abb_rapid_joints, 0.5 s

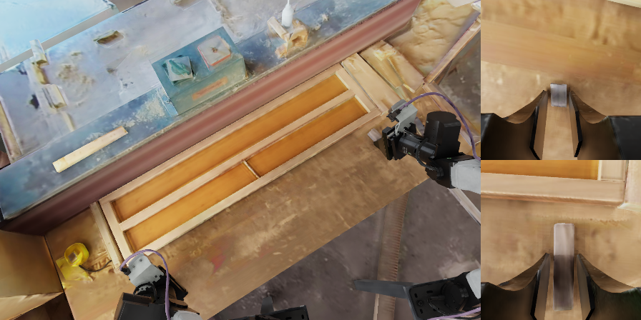R joints -2 106 46 20 -21 -16, 430 -193 22, 73 34 -60, 42 -91 -1, 29. L joints 66 80 31 -12 19 30, 145 465 18, 48 29 -82, 52 -85 0, 25. Camera 135 205 899, 34 1 -94, -18 -98 -8
T_ROB_R: MoveAbsJ [-2.2,106.4,46.4,20.1,-21.4,-16.4], vmax, fine, tool0;
T_ROB_R: g_MoveTo 29.5;
T_ROB_L: MoveAbsJ [66.3,80.4,31.4,-11.6,19.0,29.8], vmax, fine, tool0;
T_ROB_L: g_MoveTo 24.6;

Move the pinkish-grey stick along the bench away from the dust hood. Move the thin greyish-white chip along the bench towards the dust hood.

T_ROB_R: MoveAbsJ [-2.2,103.6,47.9,15.5,-21.4,-16.6], vmax, fine, tool0;
T_ROB_R: g_MoveTo 0.0;
T_ROB_L: MoveAbsJ [66.3,77.9,33.7,-16.6,19.0,29.7], vmax, fine, tool0;
T_ROB_L: g_MoveTo 0.0;
